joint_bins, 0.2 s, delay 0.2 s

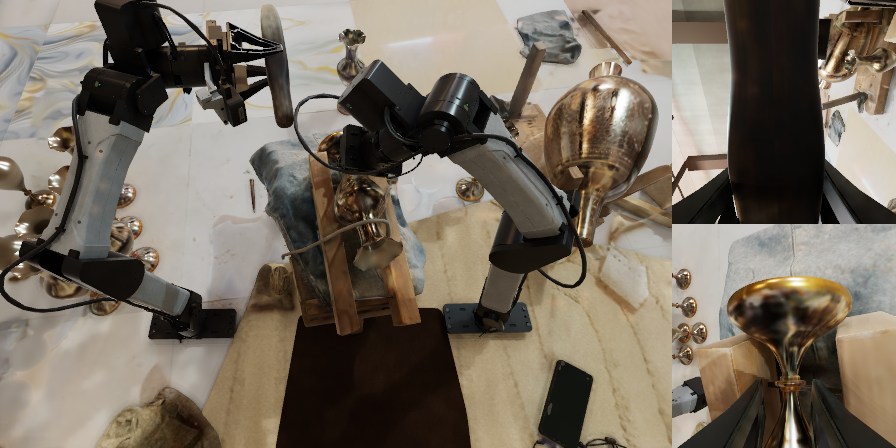R joints 63 104 140 -92 9 59, 195 -20 377, 39 42 -82, 11 -91 -40, 30. L joints -19 85 111 -37 60 99, 277 96 518, 17 -98 -9, -3 9 -100, 43. Camera -197 7 886, 47 0 -88, -2 -100 -1

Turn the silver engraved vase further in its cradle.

128 127 127 129 128 128 77 128 128 128 128 128 128 0
